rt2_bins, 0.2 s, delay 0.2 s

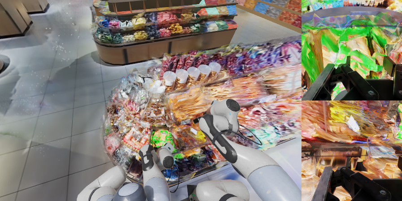R 423 -280 403, 32 12 -94, -34 94 0, 87. L 323 3 124, 55 12 -83, -8 99 9, 65. Camera -94 57 1214, 65 2 -76, 4 -100 0

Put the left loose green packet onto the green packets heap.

0 128 128 128 128 128 128 0 127 128 134 128 128 128 22
